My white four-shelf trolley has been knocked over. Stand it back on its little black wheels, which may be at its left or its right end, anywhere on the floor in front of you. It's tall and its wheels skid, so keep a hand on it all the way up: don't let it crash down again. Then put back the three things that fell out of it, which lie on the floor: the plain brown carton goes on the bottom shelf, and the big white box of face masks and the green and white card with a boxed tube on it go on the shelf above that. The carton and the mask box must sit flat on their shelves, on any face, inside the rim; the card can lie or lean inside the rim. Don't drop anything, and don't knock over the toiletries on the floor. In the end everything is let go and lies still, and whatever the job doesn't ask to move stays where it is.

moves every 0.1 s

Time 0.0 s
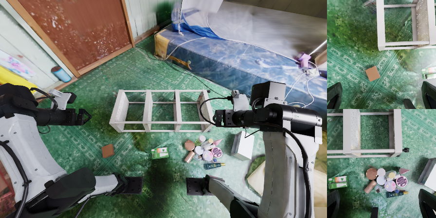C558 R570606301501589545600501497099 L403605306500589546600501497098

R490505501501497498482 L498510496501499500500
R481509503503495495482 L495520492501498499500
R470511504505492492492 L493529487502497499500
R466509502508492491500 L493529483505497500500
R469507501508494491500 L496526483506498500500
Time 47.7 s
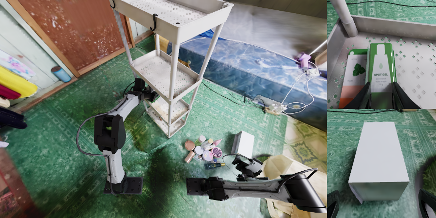C558 R642701270547545576585500447098 L489649375552564556574498433027

L500506501501502502527
L500506501501502501527
L500506501500501501521
L500506501
L500505501
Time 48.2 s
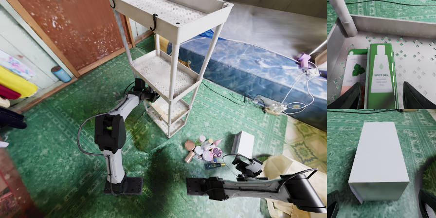C558 R642701270547545576585500447098 L489650375552565556574499433052

L500503500
hold
hold
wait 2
R499500501 L496495497503500498500
R498500501 L493490493505500495500
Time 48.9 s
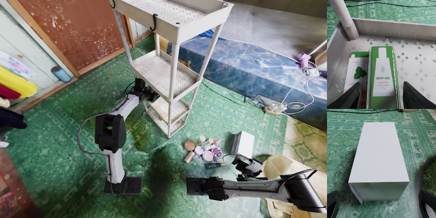C558 R642700270547545576585500447098 L489650376553562558574501432052

R500505505 L488489485506500493500
R502510508 L485482479506501491500
R504515509 L481469480508500489500
R508517508500501503500 L480464480509499488500
R511517509500502502500 L481466478508500488500
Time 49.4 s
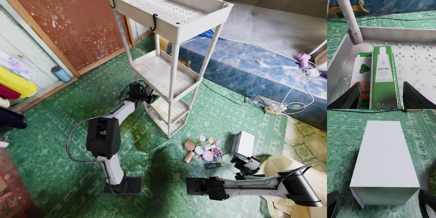C558 R642704274545544577586499450098 L485645372559549565573503432052

R512519511 L482471477507500488500
R512523513499503502500 L479471472508499487500
R512526514499503503500 L476470467508499485500
R511520511500503502500 L479474469505499487500
R510517508500503502500 L478476466503498488500
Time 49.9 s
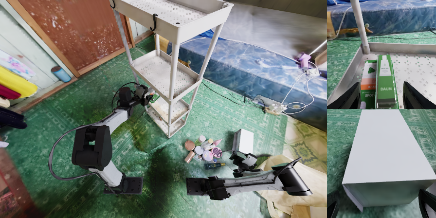C558 R646711280545545577586499450098 L478635365563529572574504433052

R509515507500503502500 L477478463502496489500
R509515508 L474478459502495489500
R507511506 L480482470501496492500
R505508502 L480488468498494494500
R504505500 L479494463496492495500
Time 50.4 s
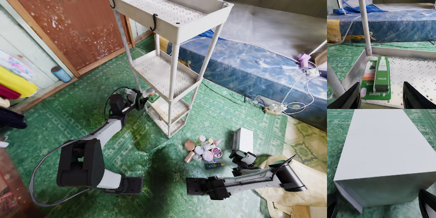C558 R647714282545545577586500449098 L471629353561521576578500437052

R504504500 L474493457496489495500
R504504500 L478492469497490496500
R504504500500502500460 L485498482497493497500
R503503499500502500460 L490505491496495498500
R500503500500501501460 L491509493495496498500
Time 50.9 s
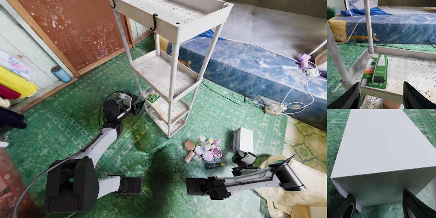C558 R648715282546545576585500448053 L467625345557519580581498442052

R501501500500500500460 L491507493496496498500
R501500499500500500460 L491506493496497498500
R501500499500500500473 L492506493496497498500
R501500499500500500490 L494503495498497499500
L497500497
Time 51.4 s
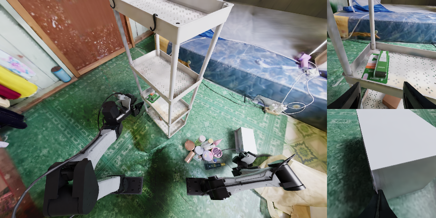C558 R648715282546545576585500448000 L465626344555521581583496444052

L498500498
hold
R499491499
R499482499
R498468500
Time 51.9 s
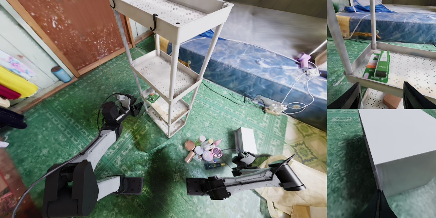C558 R646715282545547576585503448000 L465626344554521581584495445052

R501452502501499497500
R499443503501497495500
R493444504502495496500
R488447504502493496500
R484449506503491496500
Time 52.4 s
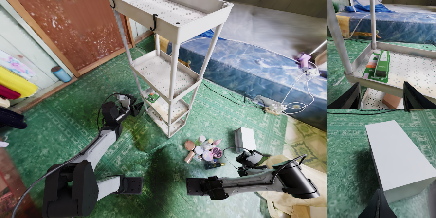C558 R644698282542547577587504450000 L465626344554521581584495445052

R480449507503490496500
R477449507504489495500
R483460506503491495500
R480463506504490495500
R474463506504490497500
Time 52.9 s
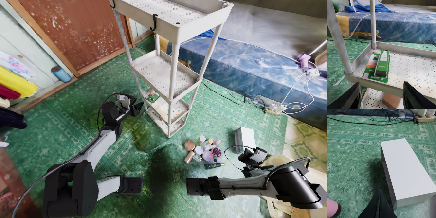C558 R638684284535545582591506458000 L465626344554521581584495445052

R469456506504488496500
R478463506504490495500
R476465507504489494500
R468468507504488497500
R463462508505487496500
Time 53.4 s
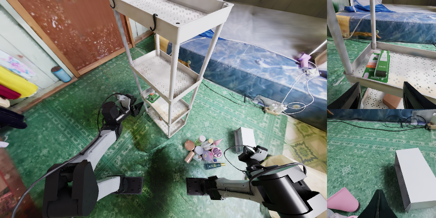C558 R629672285526543586594508468000 L465626344554521581584495445052

R472467508505489494500
R469472507505489495500
R461476507505488498500
R455472507505487497500
R466476506505489496500
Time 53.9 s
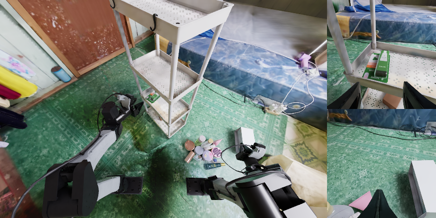C558 R618661287517538591597507479000 L465626344554521581584495445052

R465478505505489496500
R458482505505488498500
R451479506505486498500
R463483505505489497500
R463485504505489497500
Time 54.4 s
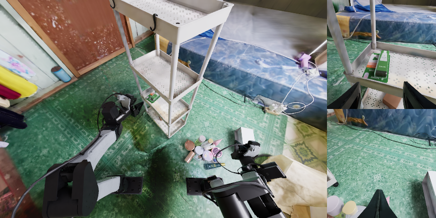C558 R605654289506535594599507490000 L465626344554521581584495445052

R458487503505488499500
R451484503505486498500
R463486503505489497500
R463488502505488497500
R458490502504487500500
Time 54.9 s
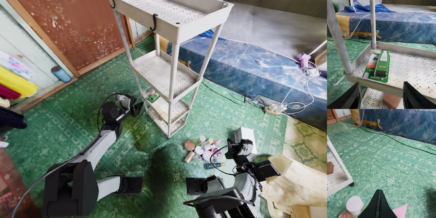C558 R591649290494532595600508503000 L465626344554521581584495445052

R453488502505486499500
R463489501505489498500
R467492500504490500500
R470495500502491502500
R471496500502491502500
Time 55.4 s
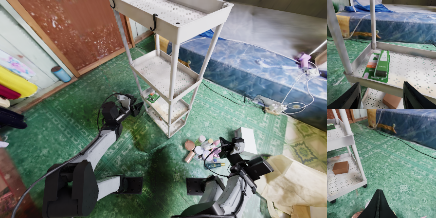C558 R579644292483528594598504517000 L465626344554521581584495445052

R475497499502492502500
R479498499502494502500
R481499499502495503500
R483500499501495503500
R484500498501495503500
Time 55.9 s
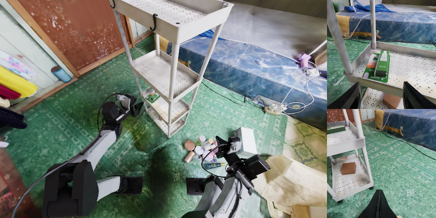C558 R574643292477527594597504523000 L465626344554521581584495445052

R485500498501495502500
R484499499501495502500
R487500499501496502500
R490501498501497502500
R493502498
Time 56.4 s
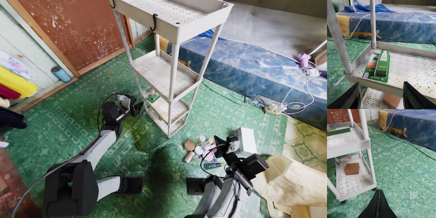C558 R571641292474526593597503526000 L465626344554521581584495445052

R493503498
R493503498
R493503498
R494502498
R496501499
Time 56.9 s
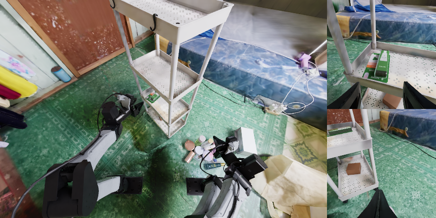C558 R570642292473526593596505527000 L465626344554521581584495445052

R497500499
hold
hold
hold
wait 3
R511505501499502500500
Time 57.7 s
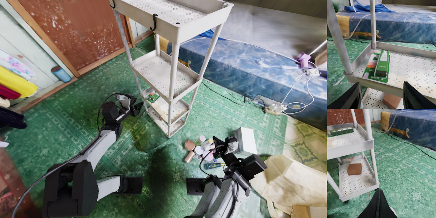C558 R569642292472525593596505528000 L465626344554521581584495445052

R521509502498505500500
R533514502498507499500
R542514502499509496500
R542513501499508495500
R543510501499507493500
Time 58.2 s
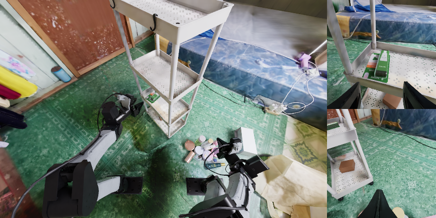C558 R579650292478529593597513519000 L465626344554521581584495445052

R547507501500507491500
R551505502500508490500
R540503501501506491500
R541505501500506492540
R546507500499507492540
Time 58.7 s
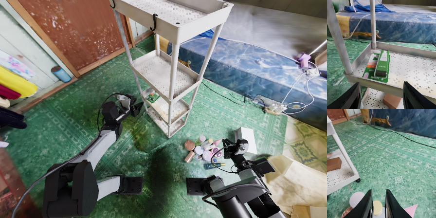C558 R593657292486532594599512511029 L465626344554521581584495445052

R552510499498508493540
R542507499498507493540
R543508498498507492540
R547510498498508492529
R554514497497509493514
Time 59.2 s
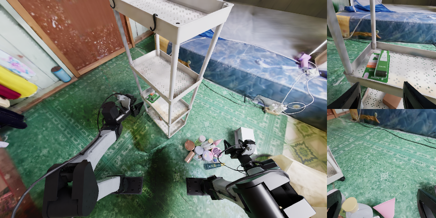C558 R607662292494534594600509503096 L465626344554521581584495445052

R542511497497507495505
R543511496498507495500
R547512496498508493500
R553516495497509494500
R542512495497508496500
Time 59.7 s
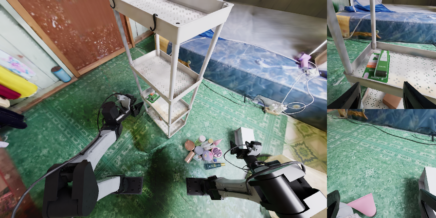C558 R620669292501537593600507496098 L465626344554521581584495445052

R543513495497508496500
R547515495498509496500
R553519494497510496500
R542515493497509498500
R542516493498508498500
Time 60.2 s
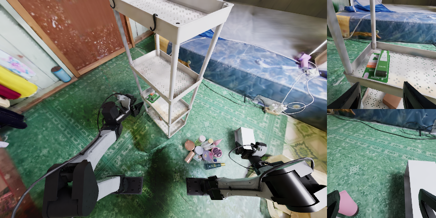C558 R633675291509539592599505489098 L465626344554521581584495445052

R546517493498509497500
R551522492498510497500
R540517492497509498500
R540519492497509498500
R543522492498509497500
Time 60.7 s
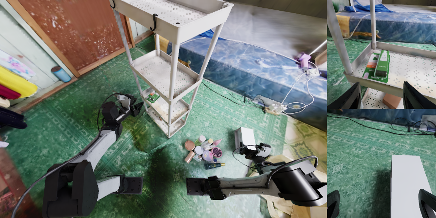C558 R644682291515540591598504482098 L465626344554521581584495445052

R546527491498510497500
R534521491498508499500
R529519491498507499500
R528517492499506497500
R527519492499506497500
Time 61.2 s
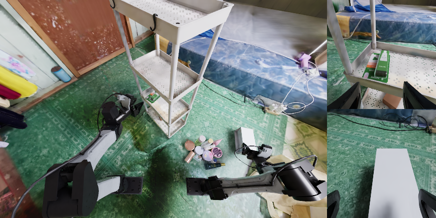C558 R654691291521540589597502477098 L465626344554521581584495445052

R522516491498506498500
R518514492498505498500
R517512492499505497500
R516513492499504498500
R514514492499504499500
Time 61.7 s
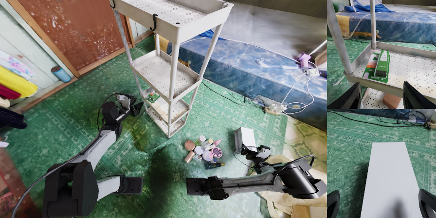C558 R656695291522541589597502475098 L465626344554521581584495445052

R514513492499504498500
R514512492499504498500
R514513492499504498500
R515509492499504497500
R514506492499504497500
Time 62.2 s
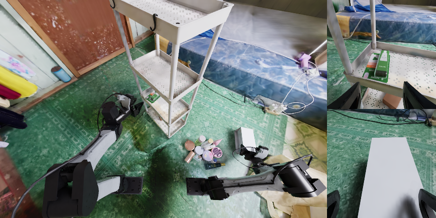C558 R656699291522541589597502475098 L465626344554521581584495445052

R514504492499504498500
R514504492499504498500
R514504492499503498500
R514504492499503498500
R510504493499503498500
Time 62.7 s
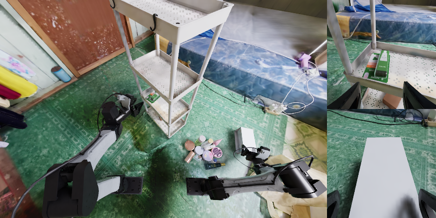C558 R659699289524541588596501473098 L465626344554521581584495445052

R505503496
R502502499
hold
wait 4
R501501500
R502502499501499499500
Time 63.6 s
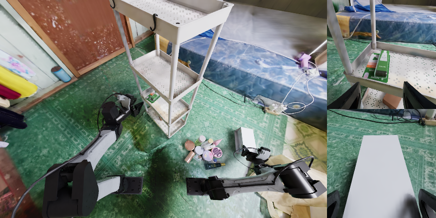C558 R660700289526541587596500472098 L465626344554521581584495445052

R502503499
R500502499
R499504500
R499507501
R498510501
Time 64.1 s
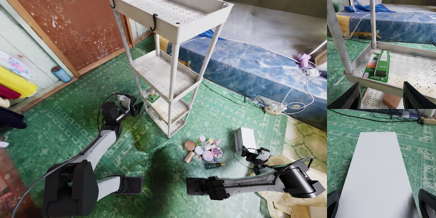C558 R661702288526541587596499471098 L465626344554521581584495445052

R497511501
R498510501
R499509501
R498510501
R498511501
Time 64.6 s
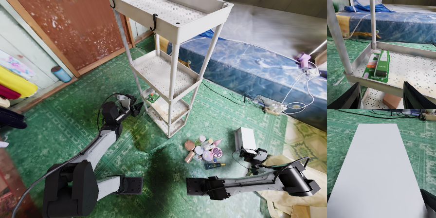C558 R661708288526541587596500471098 L465626344554521581584495445052

R498511501
R498507501
R498505501
R498505501
R498506501
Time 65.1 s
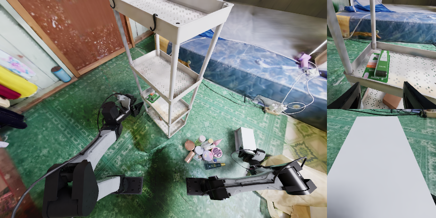C558 R661712288526541587596500471098 L465626344554521581584495445052

R497508501
R497506501
R497503501
R498501501
R498499501501499500460
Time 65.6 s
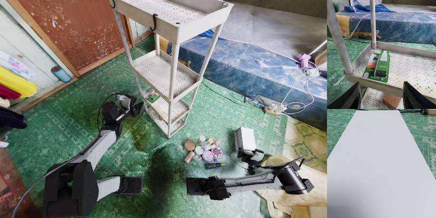C558 R661714288526541587596500471098 L465626344554521581584495445052

R498499501501499500460
R497499501501499500460
R497499501501499500460
R497499501501499500460
R497499501501499500460
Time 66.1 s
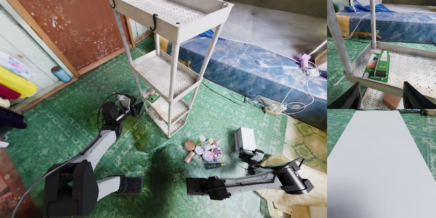C558 R661714288527541587596499471080 L465626344554521581584495445052

R497499501
R497499501
R497499501
R497499501
R497499501
R498500501
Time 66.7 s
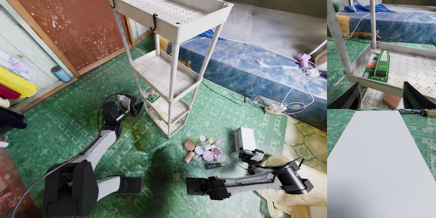C558 R661714288526540588596499472080 L465626344554521581584495445052

R498500500
hold
R498491500500499501490
R498481500499500502490
R498470500
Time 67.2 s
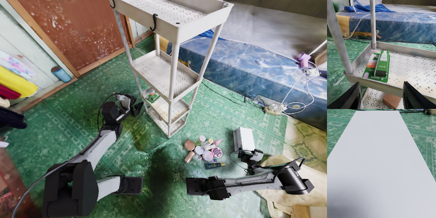C558 R658713288524541588596503473080 L465626344554521581584495445052

R502460501
R502448502501499496490
R500439503502497494490
R488432504503495495490
R478428505504493495490
